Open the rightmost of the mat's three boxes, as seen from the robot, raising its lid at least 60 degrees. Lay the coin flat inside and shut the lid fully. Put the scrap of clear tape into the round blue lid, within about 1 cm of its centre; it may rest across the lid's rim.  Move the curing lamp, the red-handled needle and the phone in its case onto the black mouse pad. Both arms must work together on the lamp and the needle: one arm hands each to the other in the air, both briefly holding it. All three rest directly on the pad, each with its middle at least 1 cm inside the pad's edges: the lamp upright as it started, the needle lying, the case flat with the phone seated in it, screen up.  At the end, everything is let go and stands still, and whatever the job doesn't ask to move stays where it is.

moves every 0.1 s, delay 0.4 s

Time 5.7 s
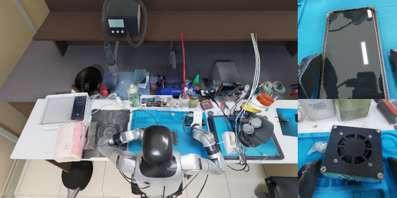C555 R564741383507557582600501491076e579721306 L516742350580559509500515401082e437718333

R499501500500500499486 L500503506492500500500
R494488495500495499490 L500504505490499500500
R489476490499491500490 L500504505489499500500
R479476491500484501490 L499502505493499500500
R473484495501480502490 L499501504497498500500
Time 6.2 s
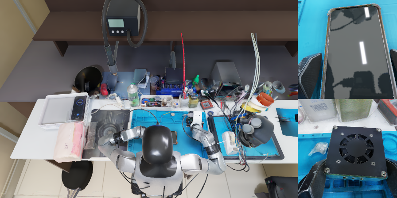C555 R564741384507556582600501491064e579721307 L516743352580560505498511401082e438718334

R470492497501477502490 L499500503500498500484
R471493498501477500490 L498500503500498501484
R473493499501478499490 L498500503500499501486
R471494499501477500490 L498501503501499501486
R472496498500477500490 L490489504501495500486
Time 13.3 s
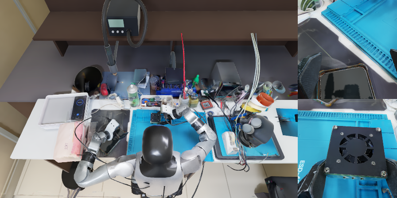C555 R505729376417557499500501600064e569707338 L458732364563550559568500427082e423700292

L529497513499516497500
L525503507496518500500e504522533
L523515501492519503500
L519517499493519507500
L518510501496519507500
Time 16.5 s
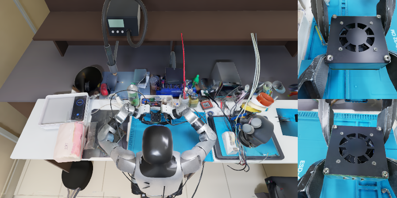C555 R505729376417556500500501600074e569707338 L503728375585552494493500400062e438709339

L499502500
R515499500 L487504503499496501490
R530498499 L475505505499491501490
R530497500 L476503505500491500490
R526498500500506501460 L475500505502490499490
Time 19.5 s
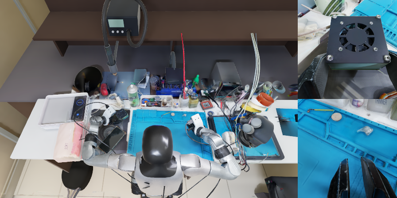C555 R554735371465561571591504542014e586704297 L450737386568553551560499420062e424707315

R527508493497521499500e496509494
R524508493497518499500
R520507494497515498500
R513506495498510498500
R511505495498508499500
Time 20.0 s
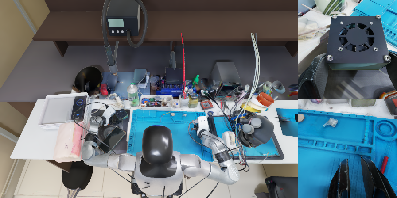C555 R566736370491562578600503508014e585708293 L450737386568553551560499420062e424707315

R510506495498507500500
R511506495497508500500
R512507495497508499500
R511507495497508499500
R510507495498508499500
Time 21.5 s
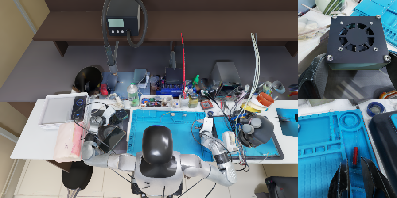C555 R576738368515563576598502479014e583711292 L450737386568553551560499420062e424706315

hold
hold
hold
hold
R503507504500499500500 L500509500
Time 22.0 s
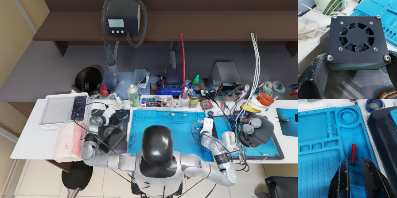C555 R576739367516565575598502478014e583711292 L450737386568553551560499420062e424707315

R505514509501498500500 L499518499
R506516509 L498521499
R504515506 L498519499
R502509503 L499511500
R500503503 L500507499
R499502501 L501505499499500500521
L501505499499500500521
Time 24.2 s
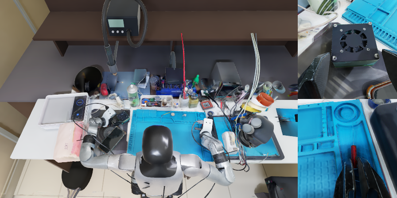C555 R578745370514564576598501481005e582714293 L451734381569555548558499418061e423703313

R487479498500493500495 L533501494499515502490
R486477499501493500495 L530500495499513501490
R482480505504490500495 L529502494499513502490
R478485507504486501495 L533502494499514502490
R480488507504487500495 L530500495499513502490
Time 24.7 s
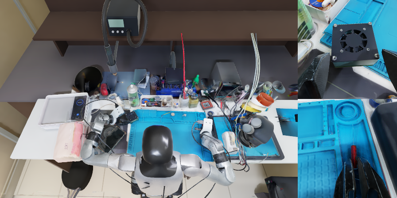C555 R577744369512566574599500483005e583713293 L466730380577554535542500409061e424703317

R479488508504486500495 L530501495499513502490
R477488509504484500495 L533500494499514502490
R480491508504486500495 L529499495500513501490
R478492507503485500495 L527500496499512502490
R473491508504482500495 L531500496499513502490
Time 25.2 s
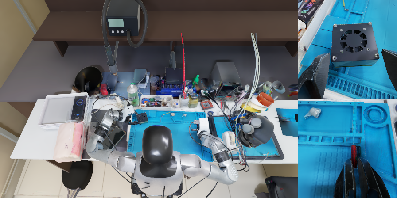C555 R568740369497567574600502502005e584709294 L481730378581555518522500402061e428707326

R469490509504478499495 L523499497500510502490
R468491508503478499495 L508501499500504501490
R468492507503478500495
R469493507502478500495e500500520 L501497501
R470493507502478500495 L502497501
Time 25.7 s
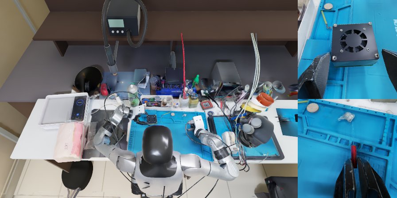C555 R557738370477566572596502528005e585707298 L495730375583556500501499400061e434709335

R470493507502478500495 L502497501
R470495506502479500495 L501497501
R470494506503479500495 L501497500
R469494506503478500495 L501497500
R468494507503478500495 L501498500
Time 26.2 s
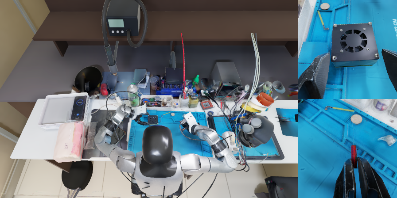C555 R543736372453565560580502560005e585706307 L496730375582557499500499400061e435709336

R468493507502478500495 L501498500
R469494506502478500495
R470494506503478500495
R469493507503477501495
R480493506504485501495
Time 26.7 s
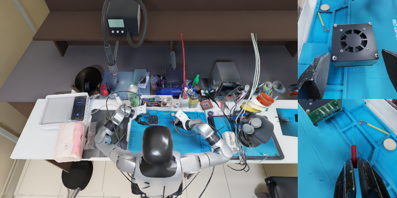C555 R528735373436565540555503583005e582706318 L496730375582557499499499400061e435709336

R477491503504485502495 L502499499
R472488501504482503495 L505498497
R469486501504481504495 L504498498
R471483499505484506495 L505498497
R471480498506484508495 L505499497
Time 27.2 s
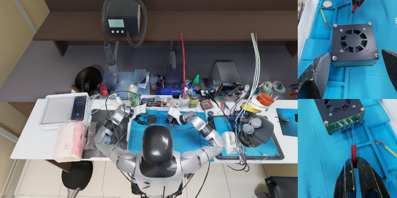C555 R520736375430568522533503594005e577706329 L495730376581558500501499400062e435709336

R487488506505492502495 L497503501499499502476
R487489506505492502495 L497503501499498502494
R500500500500500500495 L500500500500500500500
R500500500500500500495 L500500500
R498496501
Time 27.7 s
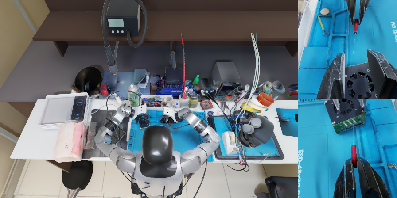C555 R511735374425565507514506599005e573706334 L497729375583556498498500400023e435709336

R493490503504497502495
R494489504505498502495
R494488505505498502495
R494488505505498502495
R494488505505498502495
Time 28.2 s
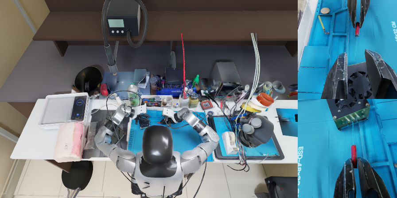C555 R511737373426567503513509599005e572707335 L497729375583556499498500400019e435709336

R496492503504499502495
R497494502502499502495
R498495502
R499497501
hold
hold
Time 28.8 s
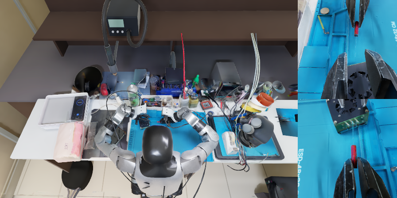C555 R510736374425566504511506599005e572706336 L497729375583556498498500400019e435709336

hold
hold
L490503498500494500540
L479505496500489499540
L476504493500487498540
L481500494501489497530
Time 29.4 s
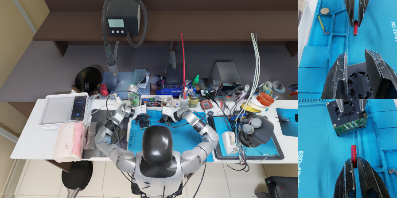C555 R510735374424565504510506599005e572706336 L497729375583556498498500400019e435709335

L485498496502492497517
L490497498501495498505
L492497499501495498500
L492499498501495499500
L492500498500496499500
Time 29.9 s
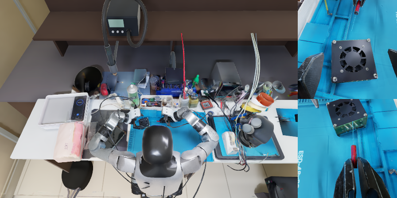C555 R510735374424565504510506599005e572706336 L488733373582556511514499401079e429709327

L493499498501496499500
L493500499501496499500
L493500498500496499500
L494499499500497499500
L496499499
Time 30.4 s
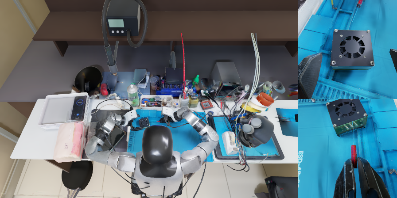C555 R510735374424565504510506599005e572706336 L483733372582554518521499402081e426708321

hold
hold
hold
hold
hold
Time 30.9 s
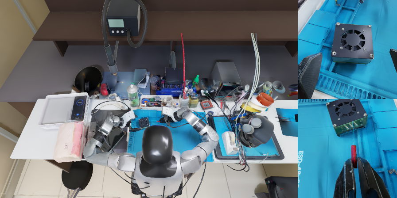C555 R510735374424565504510506599005e572706336 L481733372582554521526499403081e425707319

hold
L506510502
L512519504501500499500
L515525505
L514524506
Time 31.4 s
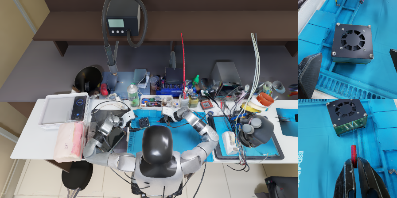C555 R510735374424565504510506599005e572706336 L481733372582554522526499403081e425707319

L508516504
L503507502
L500502501500501501469
L501501501500501500469
L501501501500501500482
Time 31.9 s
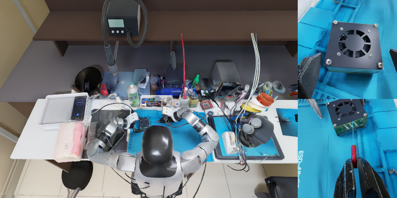C555 R510735374424565504510506599005e572706336 L486740373583552522526499403081e427713321

L501501500500501501488
L501501499500500501488
L501501499500500500488
L495489497500499500490
L490477495500497500490
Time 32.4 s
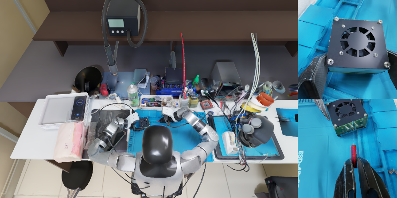C555 R510735374424565504510506599005e572706336 L486741374583552522526499403063e428713321

L479479501500493499490
L472487510501490498490
L469494515501490498490
L467494517502489498490
L465495518502489498490
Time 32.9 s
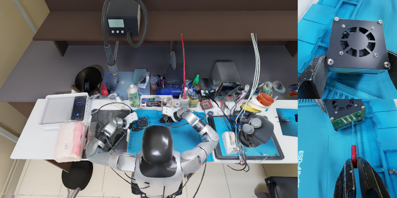C555 R510735374424565504510506599005e572706336 L483738373581554523528499404063e426711320

L466496517501489499490
L467496517502489499490
L469497515501490499490
L472497513502491499490
L476496511502493500490
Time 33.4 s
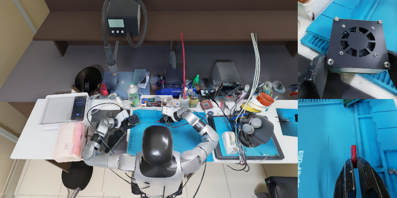C555 R510735374424565504510506599005e572706336 L469738378576554536543498410063e424708315

L485495508502495500490
L486497507501496500490e501504500
L488496507501496500490e501504501
L487496507501496500490
L488496506501496501490
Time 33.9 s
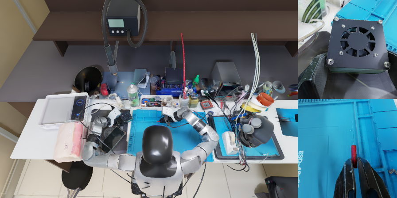C555 R510735374424565504510506599005e572706336 L458738383572553545554498416063e424707315

L490496506502497500490
L490496505502497500490
L490495506502497500490
L493495505502498500490
L495495504
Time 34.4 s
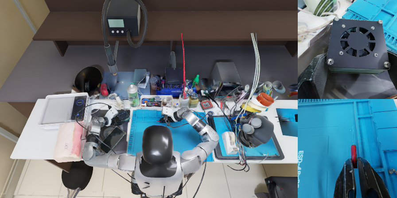C555 R510735374424565504510506599005e572706336 L453738385569554548558498419063e424709315

L498496502
L499496502
L499496502
L499496502
L499496501
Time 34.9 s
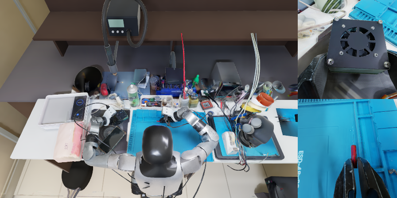C555 R510735374424565504510506599005e572706336 L450738386568554550561498421063e424709316

L499497501
L500498501
L500499500
hold
hold
hold
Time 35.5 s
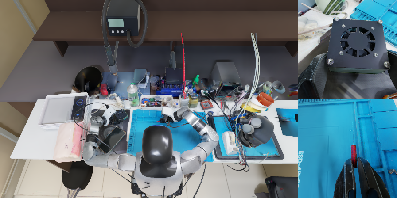C555 R510735374424565504510506599005e572706336 L450738386568553551561499421063e424709316

hold
L499507500
L499513500
L498516500
L498516499
L499511499
L499507499
L500505499499500501520
L500505499499500501520
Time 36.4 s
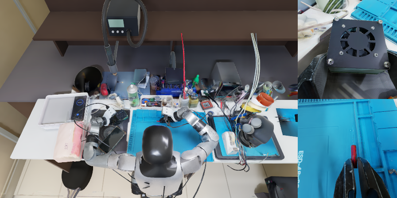C555 R510735374424565504510506599005e572706336 L450740387568552552561499421063e425710316

L500505498499500501513
L500505498
L500504499
L500503499
L500502500
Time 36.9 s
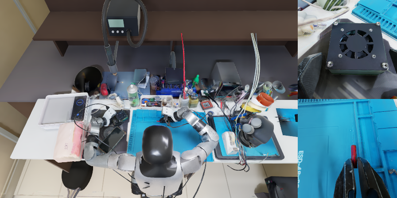C555 R510735374424565504510506599005e572706336 L450741387568552552561500421081e425711316

L496484496
L492467492
L508464489500504499460
L526472488500508498460
L532482487500509498460
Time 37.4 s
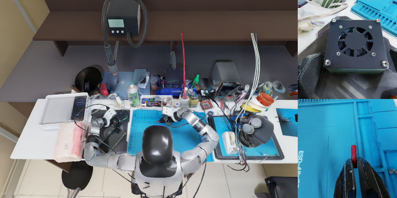C555 R510735374424565504510506599005e572706336 L449742386567553551561500421081e425710316

L534491490500511499471
L538496493500514500484
L533500495499513501495
L532506492498514502500
L534507492498516502500
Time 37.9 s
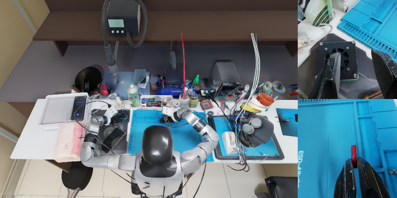C555 R510735374424565504510506599005e572706336 L456731381571554545554500416030e423704314

L531505493498515502500
L531505494498514503500
L534506493498515503500
L531505493499514502500
L529506493499514502500
